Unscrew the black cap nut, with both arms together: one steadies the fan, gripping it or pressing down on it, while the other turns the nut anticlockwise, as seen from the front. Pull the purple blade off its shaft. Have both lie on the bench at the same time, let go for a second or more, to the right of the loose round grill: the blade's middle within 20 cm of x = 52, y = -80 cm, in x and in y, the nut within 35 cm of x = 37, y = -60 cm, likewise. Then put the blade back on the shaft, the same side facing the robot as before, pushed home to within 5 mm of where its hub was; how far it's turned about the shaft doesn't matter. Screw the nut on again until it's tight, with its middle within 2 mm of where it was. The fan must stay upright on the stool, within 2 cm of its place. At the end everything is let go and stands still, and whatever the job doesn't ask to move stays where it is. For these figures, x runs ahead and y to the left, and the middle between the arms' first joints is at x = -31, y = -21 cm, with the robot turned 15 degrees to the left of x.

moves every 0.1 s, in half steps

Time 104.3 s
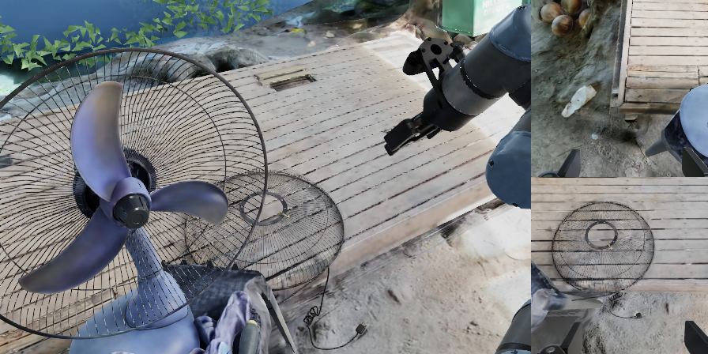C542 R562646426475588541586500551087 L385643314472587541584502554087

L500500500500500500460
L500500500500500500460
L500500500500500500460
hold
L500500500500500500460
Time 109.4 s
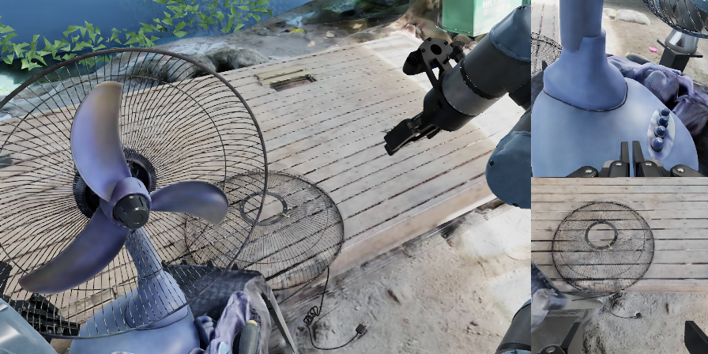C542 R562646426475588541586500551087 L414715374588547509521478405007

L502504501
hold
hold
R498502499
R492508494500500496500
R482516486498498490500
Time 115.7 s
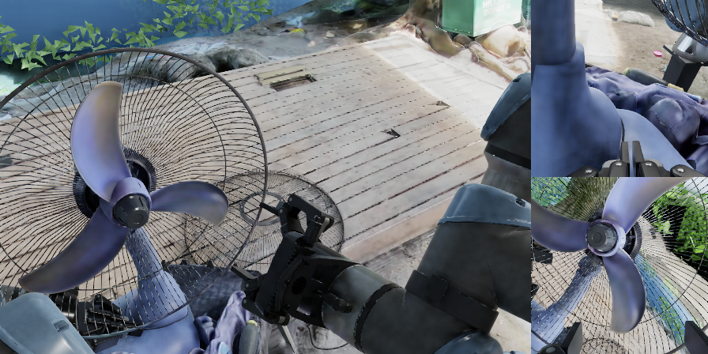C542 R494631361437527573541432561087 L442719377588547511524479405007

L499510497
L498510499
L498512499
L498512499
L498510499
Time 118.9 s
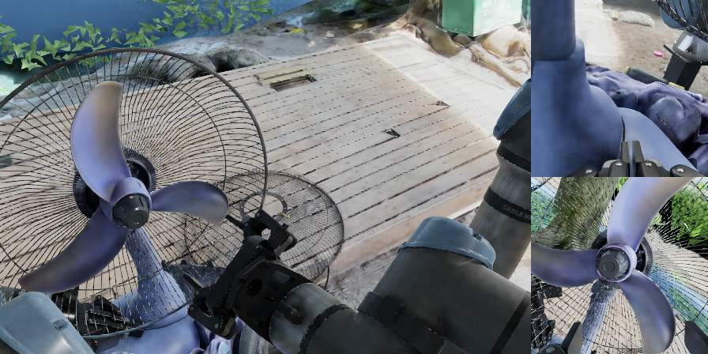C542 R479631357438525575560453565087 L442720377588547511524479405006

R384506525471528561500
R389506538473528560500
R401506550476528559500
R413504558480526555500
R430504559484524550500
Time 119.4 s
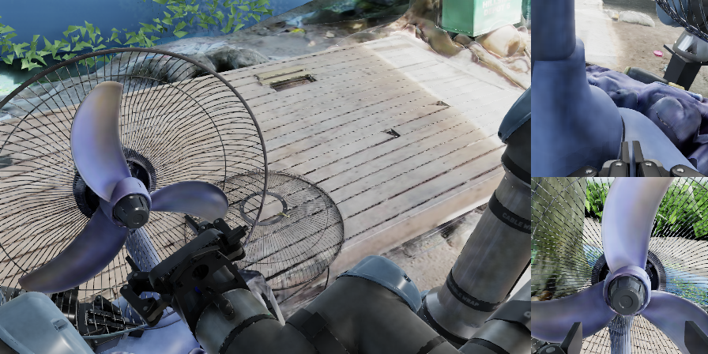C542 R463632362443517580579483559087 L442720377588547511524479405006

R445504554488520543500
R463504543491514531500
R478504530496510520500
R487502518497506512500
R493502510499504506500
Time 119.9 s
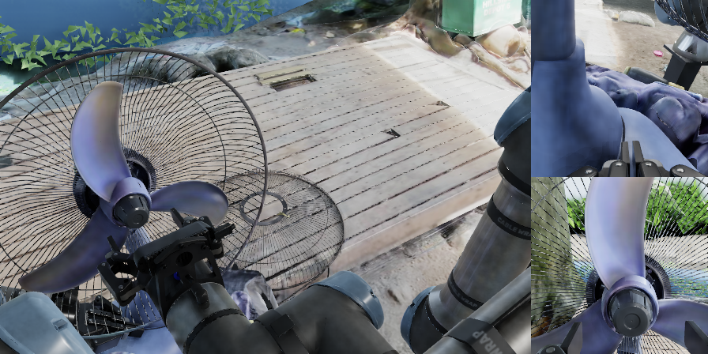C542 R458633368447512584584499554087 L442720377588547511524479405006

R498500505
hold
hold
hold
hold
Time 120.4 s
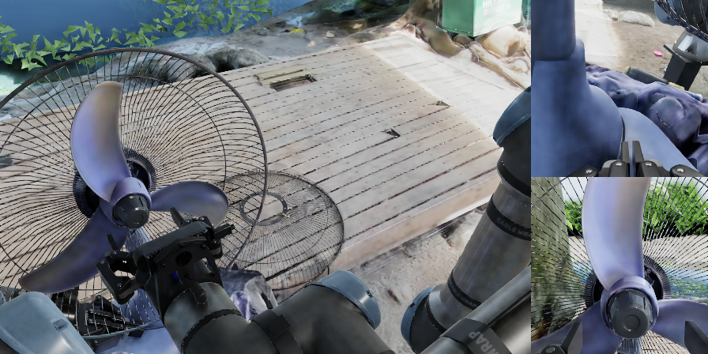C542 R457633368447511584585500553087 L442720377588547511524479405006

hold
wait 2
R498502499
R495502502
R489502504
R487504510
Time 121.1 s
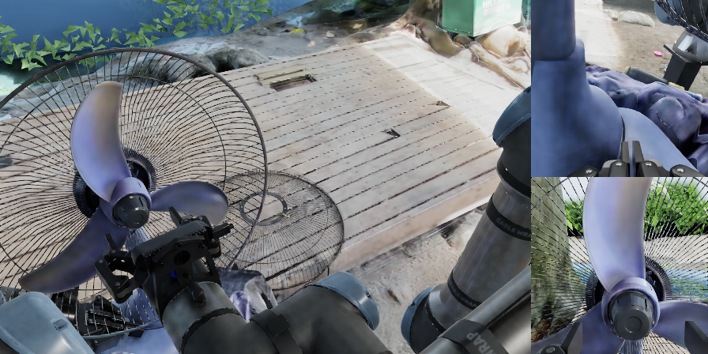C542 R457633369447511584585500553087 L442720377588547511524479405006

R485506513
R486506518
R487506520
R489504524
R494504524
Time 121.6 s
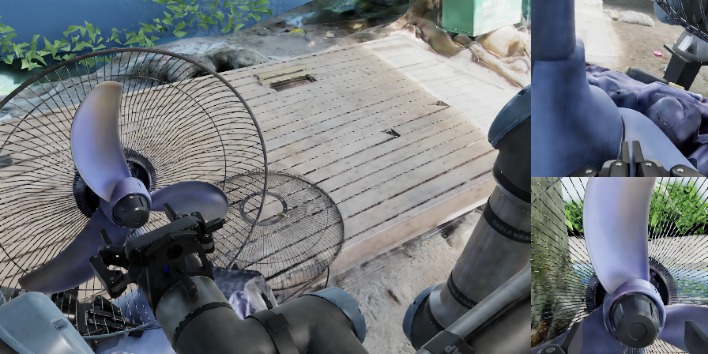C542 R455633371447511584585500553087 L442720377588547511524479405006

R496504518
R499504513
R499504508
R500504504
hold
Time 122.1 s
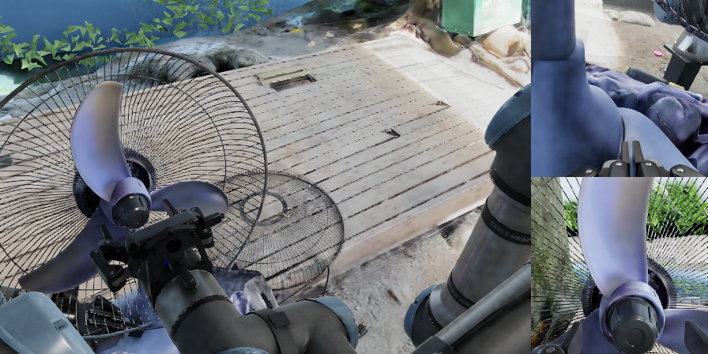C542 R454633373447511584585500553087 L442720377588547511524479405006

hold
R500502500500498500460
R500502500499498502460
R500500500499498502460
hold
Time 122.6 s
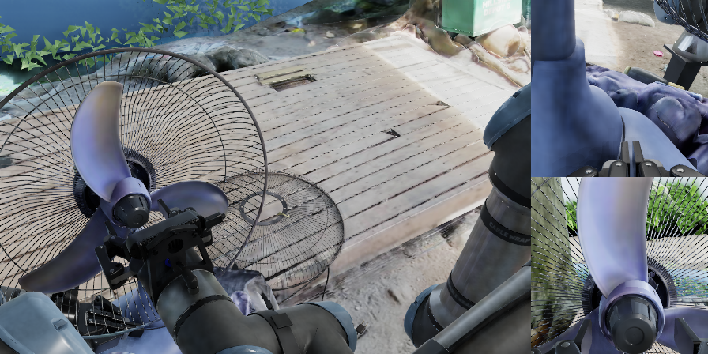C542 R454633373447511584584500554073 L442720377588547511524479405006

R500500500500500500460
R500500500500500500460
R500500500500500500460
R500500500500500500460
R500500500500500500460
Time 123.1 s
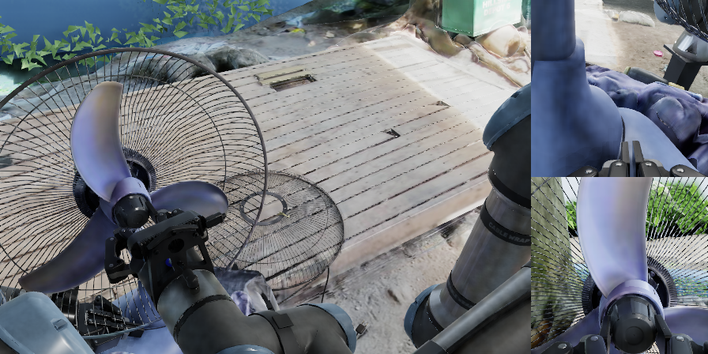C542 R454634373446511584584500554041 L442720377588547511524479405006

R500500500500500500460
R500500500500500500460
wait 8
R500498500508500488490
R500498500515498476490
R500498500524496460490
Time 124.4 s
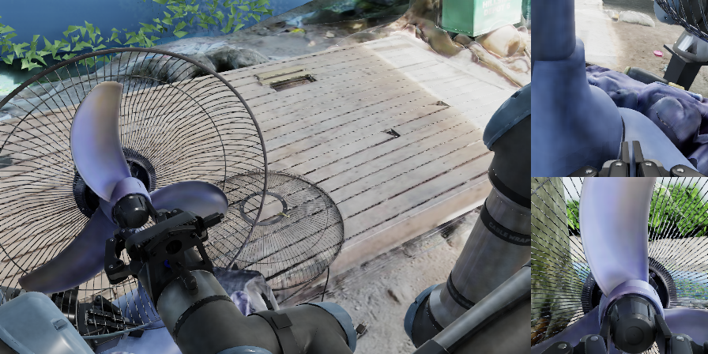C542 R454634373447511584584496554041 L442720377588547511524479405006

R500498500532494448490
R500498500543490434490
R500498500550488422490
R500498500557488411490
R500498500560488404490
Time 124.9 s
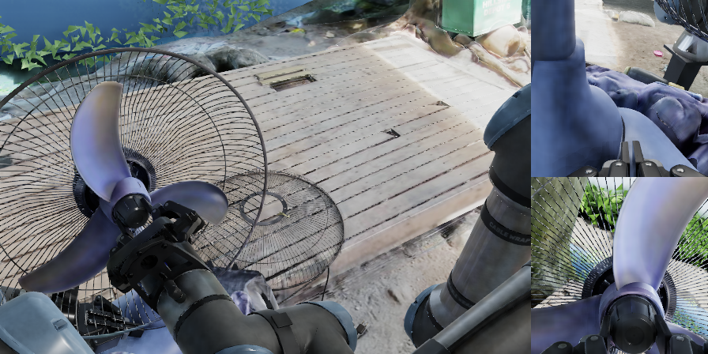C542 R454633373447511584575461553041 L442720377588547511524479405006

R501498498565486398490
R501498498567486394490
R501498498567486394490
R502498496566486396490
R503498497558488410490
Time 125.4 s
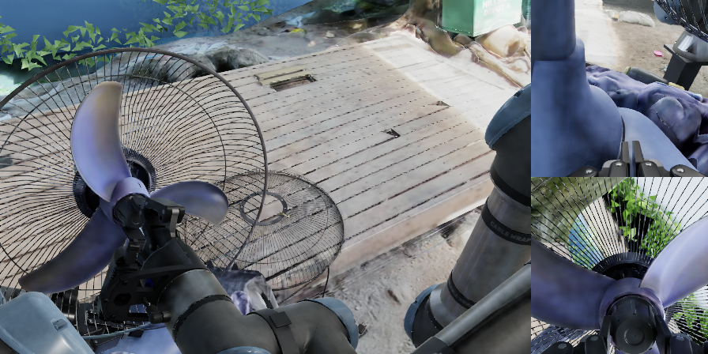C542 R454634373447511584532411532041 L442720377588547511524479405006

R504496495550488422490
R505496494538492438490
R505496494531492450490
R505496494524494460490
R504496495517496472490
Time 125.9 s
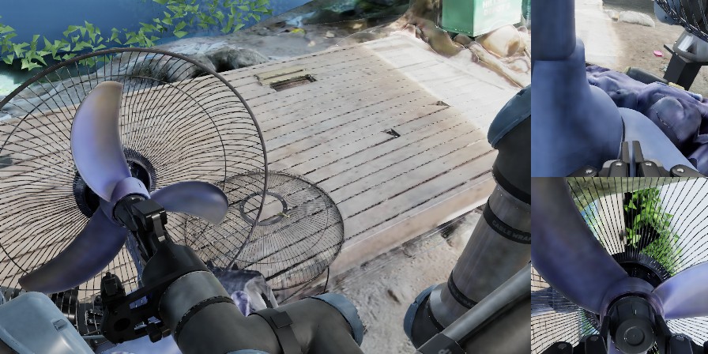C542 R455633372447511584500401513041 L442720377588547511524479405006

R502496496512498483490
R502498496506498492490
hold
hold
hold
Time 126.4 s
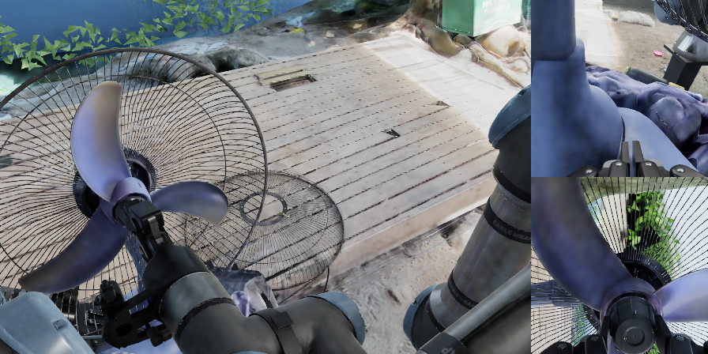C542 R455633372447511584494401510041 L442720377588547511524479405006

hold
hold
hold
R503498499
R503498497
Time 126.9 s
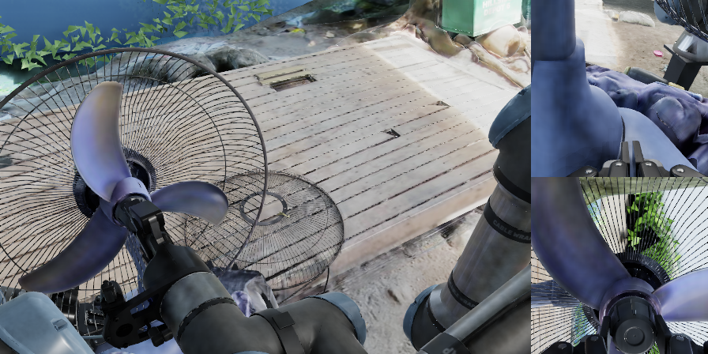C542 R455633372446511584494401510041 L442720377588547511524479405006

R507498490
R509498484
R526480485497498503490
R544462489493496506490
R573436498490492509490
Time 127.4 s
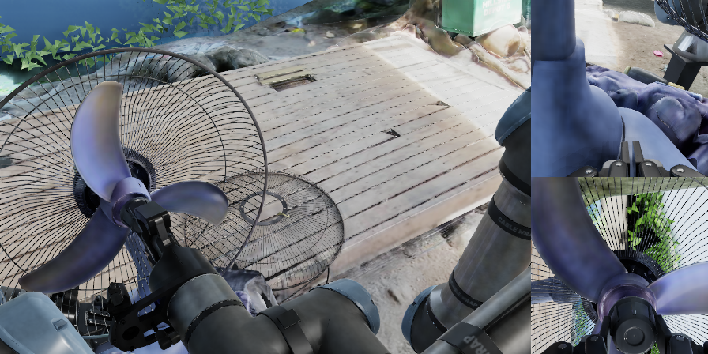C542 R457632370446511583495401510041 L442720377588547511524479405006

R598416506487488510490
R616402521483486508490
R625396534482486505490
R628394548484488502490
R625392558484488497490
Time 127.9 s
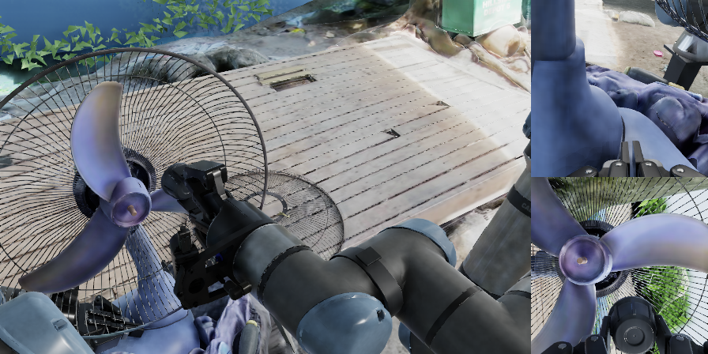C542 R475617373440516578498402518041 L442720377588547511524479405006

R620388569486490492490
R617386576490492489490
R615384582491492485490
R611382584493492482490
R584410566496494485490
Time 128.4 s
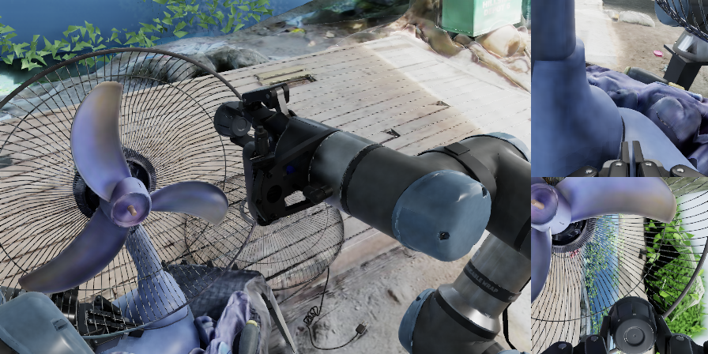C542 R490601383438523575492403523041 L442720377588547511524479405006

R581410564497494483490
R578410565499494482490
R569418557500496485490
R559428550500496485490
R542450534500498489490
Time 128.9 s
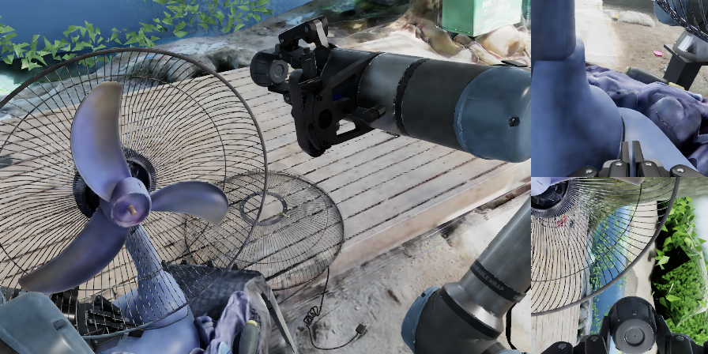C542 R503587393438529573482404523041 L442720377588547511524479405006

R525468522501498494490
R514482513
R508490506
R503494503
R502498501
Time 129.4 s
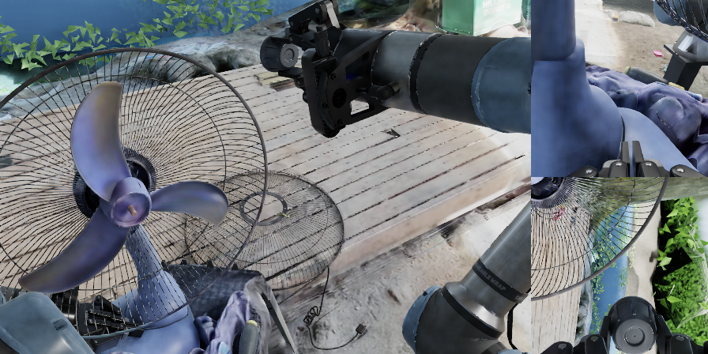C542 R505584395438530572480405523041 L442720377588547511524479405006

hold
hold
hold
R500502504498502499490
R502506514500506496490
R509514530502512490490
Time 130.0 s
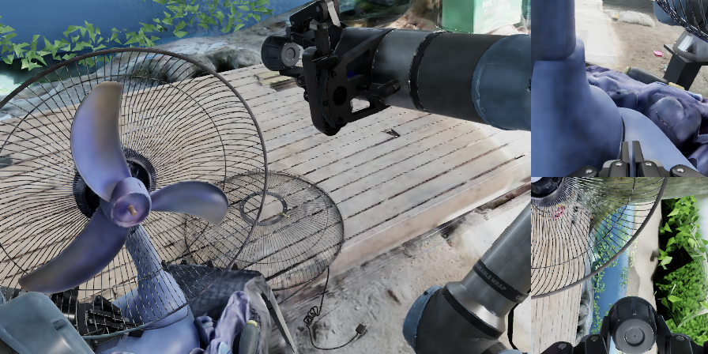C542 R506584396439531573480405524041 L442720377588547511524479405006

R512524551504520482490
R520536574504526476490
R529550598504534467490
R540562621502542461490
R555574643500548456490
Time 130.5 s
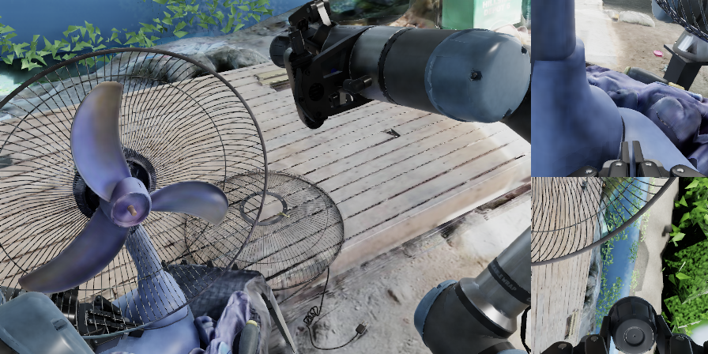C542 R509589405452536580472407525041 L442720377588547511524479405006

R572586663496554450490
R591596680490558448490
R613608695485560445490
R635618702479562445490
R612594657481548459490
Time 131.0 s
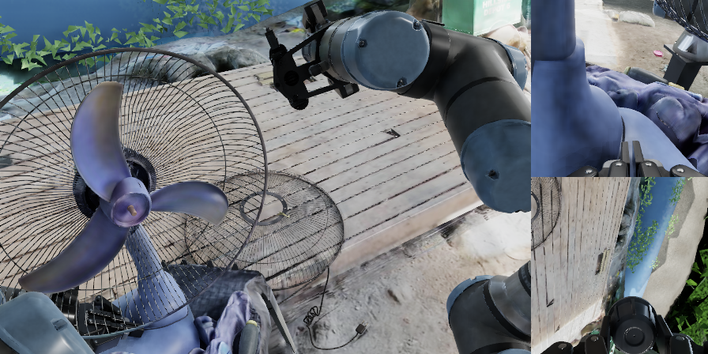C542 R521602431488547587458418539041 L442720377588547511524479405006

R631600659478550460490
R652606660473550462490
R684618667469554462490
R652596631474544471490
R672602629469544471490
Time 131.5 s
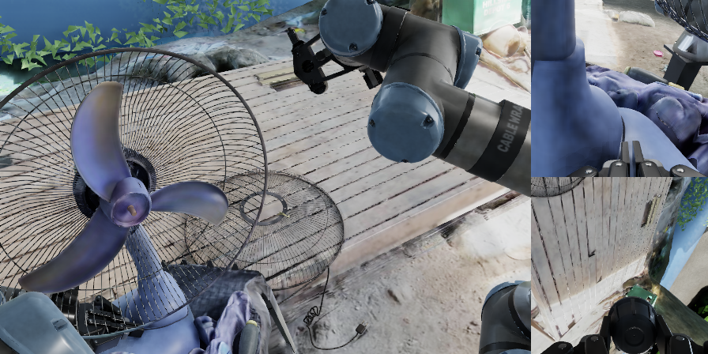C542 R546620458524558578456435562041 L442720377588547511524479405006

R687606620468546475490
R712616618463548475490
R671592589471538483490
R679594580470536484490
R678592568470534489490
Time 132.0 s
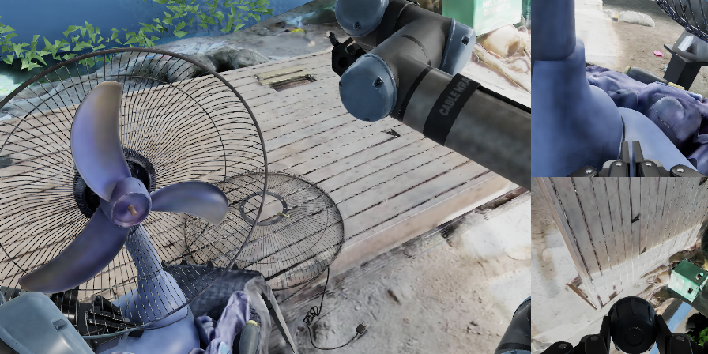C542 R573634473547565560465452580041 L442720377588547511524479405006

R679592560469534491490
R672586550471532491490
R648574537475528493490
R611556525482520496490
R572536515488514497490
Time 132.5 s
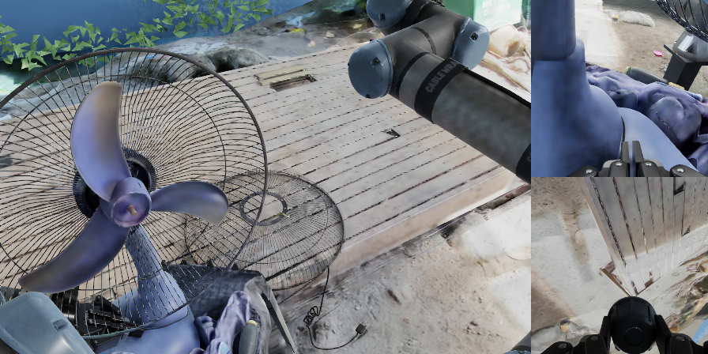C542 R596646480557570542476465591041 L442720377588547511524479405006

R542522508494508499490
R522512505
R510506502
R504504502
hold
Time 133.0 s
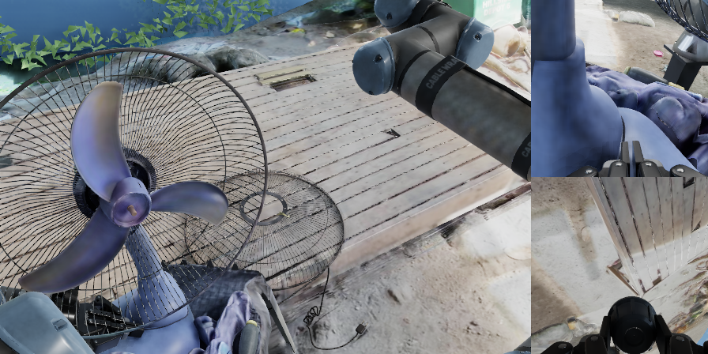C542 R600648481558571539479467592041 L442720377588547511524479405006

hold
R492518508497500501490
R475564526488498508490
R450636552474496515490
R423720580460494526490
R432694568465494524490
R418756582457492533490
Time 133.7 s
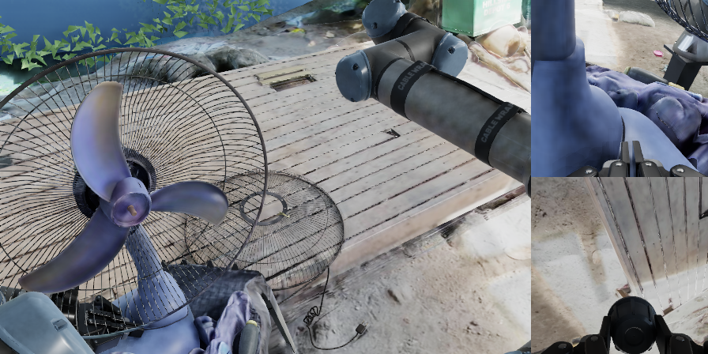C542 R593669489552580530479478595041 L442720377588547511524479405006

R438696560469494526490
R425760570460492535490
R444702552470492528490
R433766558463490538490
R450706543471492531490
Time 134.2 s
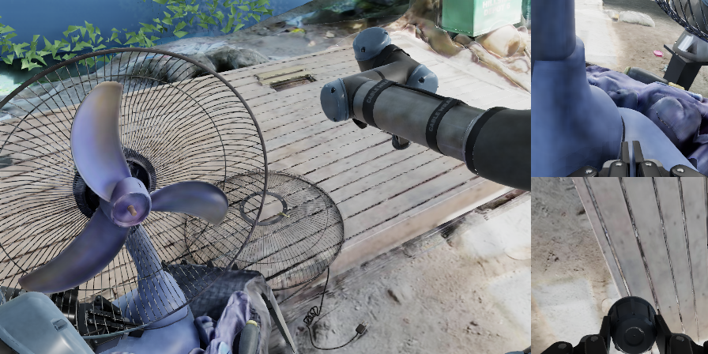C542 R583703498536592516478492597041 L442720377588547511524479405006

R443762545467490540490
R458700531475492531490
R454742530472490538490
R455758524472488542490
R465708515477490536490
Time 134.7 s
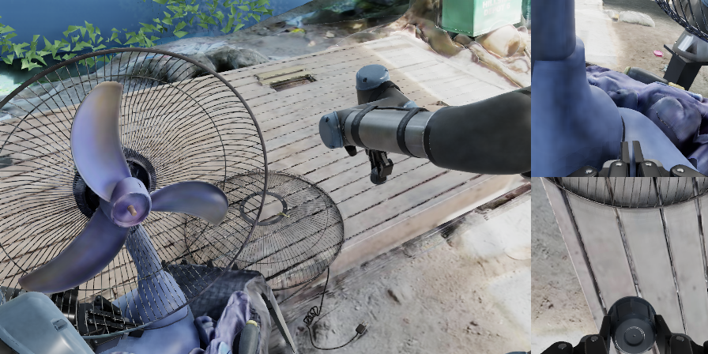C542 R576739504518598503474502596041 L442720377588547511524479405006

R467696510480492535490
R477650503486494527490
R484604502491496520490
R489566500494498513490
R494536499497498507490
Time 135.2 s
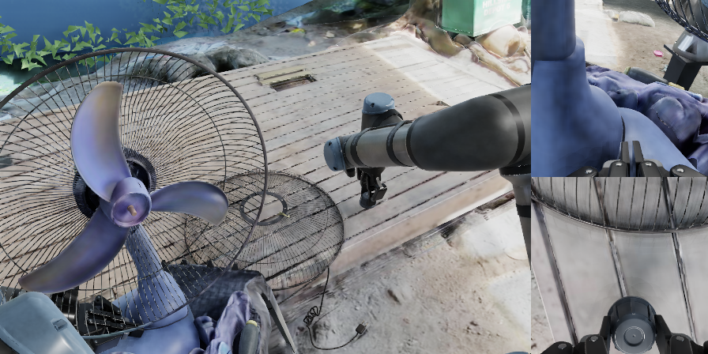C542 R573760505505600496470505595041 L442720377588547511524479405006

R496516498
R498508499
hold
hold
hold
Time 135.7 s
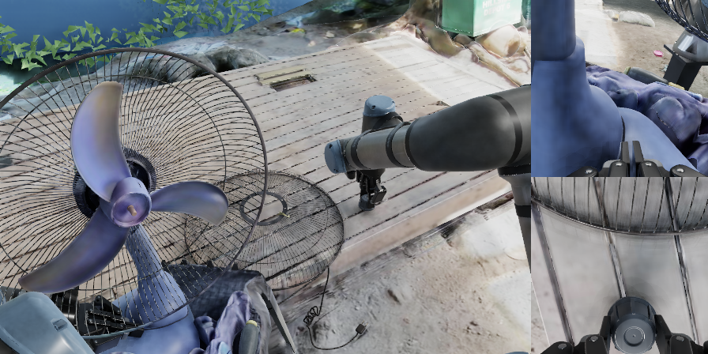C542 R572762504503600495470506595041 L442720377588547511524479405006

R500500500
R500502500
R500504500
R500506500
R500506500
R500506500
R500504500
R500504500
R501504498
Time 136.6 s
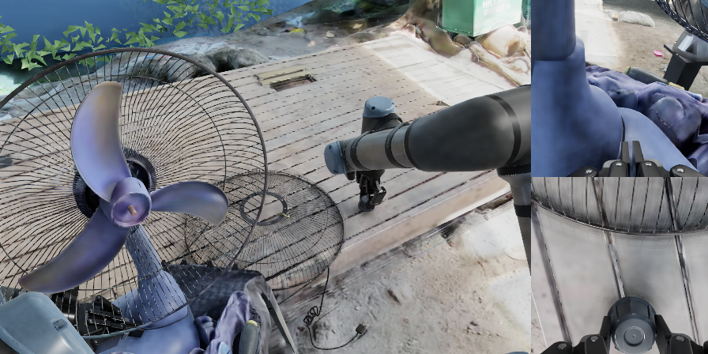C542 R572763505503600495470505595041 L442720377588547511524479405006

R501506498
R501506498
R501506498
R501506498
R501506498
R501506498
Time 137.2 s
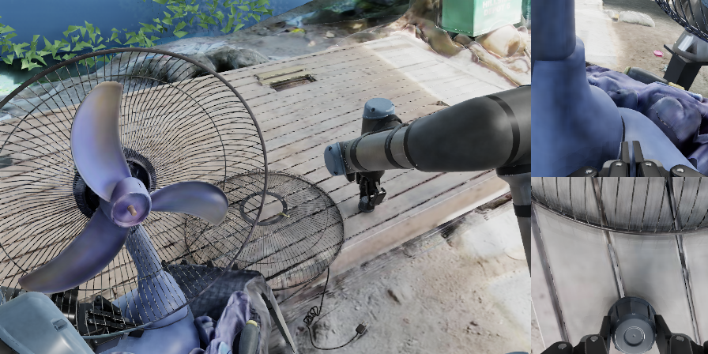C542 R572764505503600495470505595041 L442720377588547511524479405006

R501506498
R500504500
R500504500
R500504500
R500504500
R500500500
hold
R501498498
R501496498
R501494498
R502492496
R499490497
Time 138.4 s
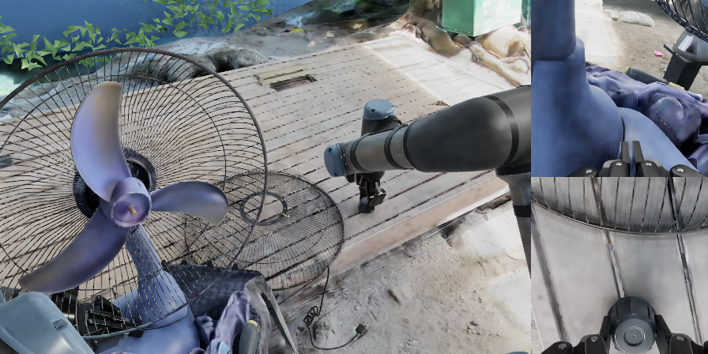C542 R572765504503600495470506595041 L442720377588547511524479405006

R499490497
R500490500
R499490502
R499492502
R499492502
R499492502
R499492502502500501522
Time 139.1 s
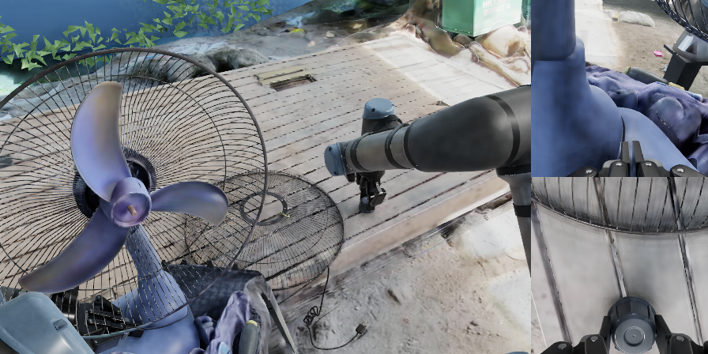C542 R572764504503600495470506595041 L442720377588547511524479405006

R499494502502500501522
R500496500500500500522
R500500500500500500522
R501502498500500500520
hold
